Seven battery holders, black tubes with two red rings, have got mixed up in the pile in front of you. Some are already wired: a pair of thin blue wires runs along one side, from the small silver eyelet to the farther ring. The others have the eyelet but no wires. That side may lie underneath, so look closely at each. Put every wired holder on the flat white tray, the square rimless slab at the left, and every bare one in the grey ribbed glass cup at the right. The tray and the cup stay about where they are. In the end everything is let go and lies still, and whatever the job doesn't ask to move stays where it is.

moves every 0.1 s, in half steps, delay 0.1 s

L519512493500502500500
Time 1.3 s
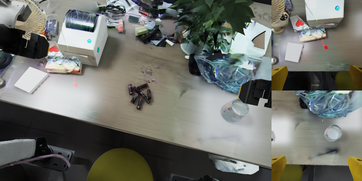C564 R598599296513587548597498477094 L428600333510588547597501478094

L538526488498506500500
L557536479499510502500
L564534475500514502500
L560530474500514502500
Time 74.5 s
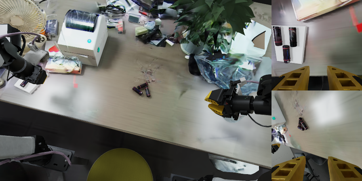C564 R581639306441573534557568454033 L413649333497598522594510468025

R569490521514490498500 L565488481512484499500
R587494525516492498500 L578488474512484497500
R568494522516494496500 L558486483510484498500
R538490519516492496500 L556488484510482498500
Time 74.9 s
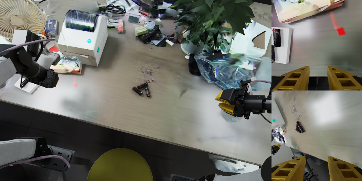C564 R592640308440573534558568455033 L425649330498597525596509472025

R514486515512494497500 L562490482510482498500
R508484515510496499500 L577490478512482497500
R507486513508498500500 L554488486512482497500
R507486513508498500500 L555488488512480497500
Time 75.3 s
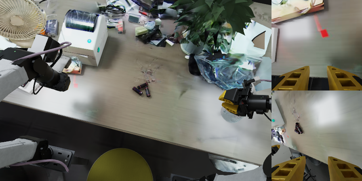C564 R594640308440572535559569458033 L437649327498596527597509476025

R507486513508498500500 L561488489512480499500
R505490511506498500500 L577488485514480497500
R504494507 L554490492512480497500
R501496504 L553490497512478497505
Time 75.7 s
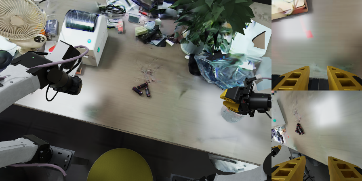C564 R595639310440572536560569461033 L449649323498595530598508481025

L564490498512480497505
L580486498513482495500
L564480506515482494500
L565476510515482494500
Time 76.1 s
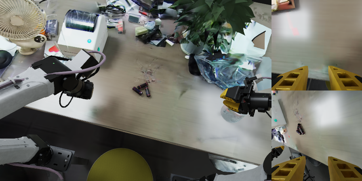C564 R595638310440571536560570461033 L459651320496595530599509487030

L572476508515482494500
L588478504515482492500
L565480504513484493500
L563480505513482493500
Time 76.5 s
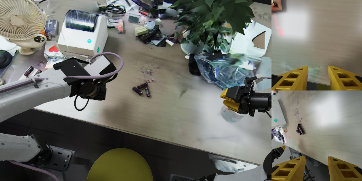C564 R595638310440571536560570461033 L472651319496594533599507493030

L571480505515484494500
L587480502515484494500
L565482502513486495500
L565482504513484493500
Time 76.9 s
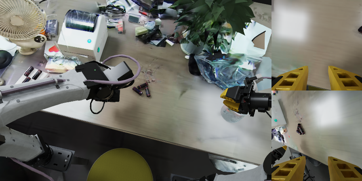C564 R595638310440571536560570461033 L483651318496593536600505498030

L571480505513484493500
L589482502515486492500
L566484502511488495500
L567484504513488495500
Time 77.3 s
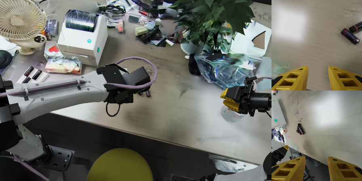C564 R595638310440571536560570461033 L494651318496592539600503504030

L574482506513486493500
L588484504515486492500
L569486503511490495500
L567490504513488495500
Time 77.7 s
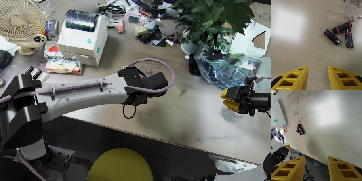C564 R595638310440571536560570461033 L508651317496591542600500509030

L574492506513488493500
L582496506513488493500
L567496504511490493500
L549504506511492495500
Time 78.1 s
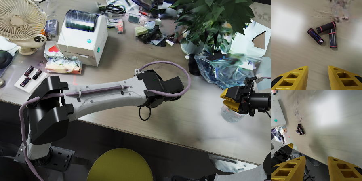C564 R595638310440571536560570461033 L519653317495590544599498515030

L537508509511494495500
L532510511510494498500
L530510511508496498500
L529504509509498496500
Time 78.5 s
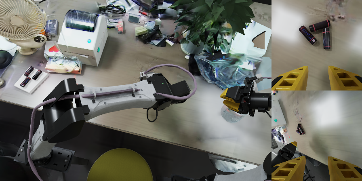C564 R595638310440571536560570461033 L524657318494589545598498518030

L527500508509498496500
L527496508507500496500
L527498508507500496500
L524500506507500496500
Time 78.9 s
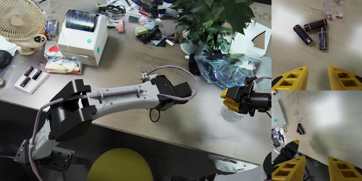C564 R595638310440571536560570461033 L526660318494589546598497520030

L524500506507500496500
L520494505508500498500
L517490504508500498500
L515486502508502498500
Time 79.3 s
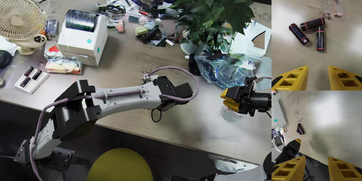C564 R595638310440571536560570461033 L528662319494589546598496520030

L513486503508502498500
L511486503506502499500
L511486503506502499500
L509490502
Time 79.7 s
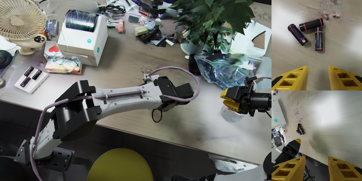C564 R595638310440571536560570461033 L529661319494588547598495520030

L504494501
hold
hold
hold
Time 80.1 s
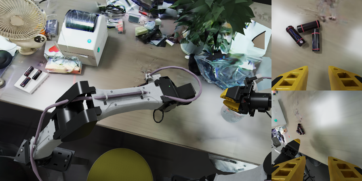C564 R595638310440571536560570461033 L530660319495587549598494520030

hold
hold
L500516516485500498511
L500532533470500497511
L498544540458500498505
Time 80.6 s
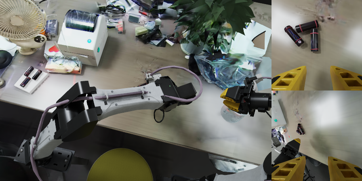C564 R595638310440571536560570461033 L531660320496588547598494520038

L492546543456500497500
L496534526466504496500
L503524505476506496500
L505518495485506498500
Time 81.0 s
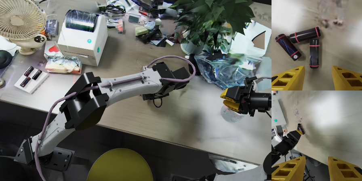C564 R595638310440571536560570461033 L529666327495595532597497523040

L504520493489504499500
L501524496490504501500
L497520497492502500500
L497520497492502500500
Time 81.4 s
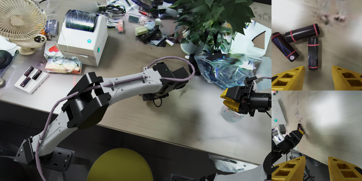C564 R595638310440571536560570461033 L530669327495596529597499522040

L497518497492502502500
L497522497492502502500
L498526499492502502500
L498522499494502501500
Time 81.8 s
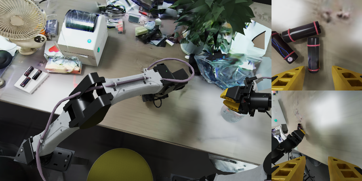C564 R595638310440571536560570461033 L529672327493596528598501522040

L498516499494502500500
L498512500494502500500
L500510500494502500500
L500510500493502498500
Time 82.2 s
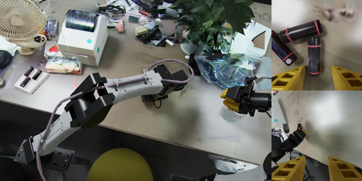C564 R595638310440571536560570461033 L529673326492596527598502522040

L500506500495502497500
hold
L500504498
L495504497
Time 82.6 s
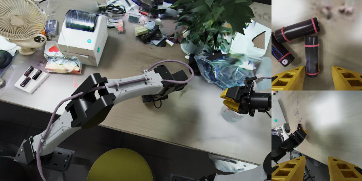C564 R595638310440571536560570461033 L530674326493596526598501521040

L494502500
L492502500
L492502500
L494502500
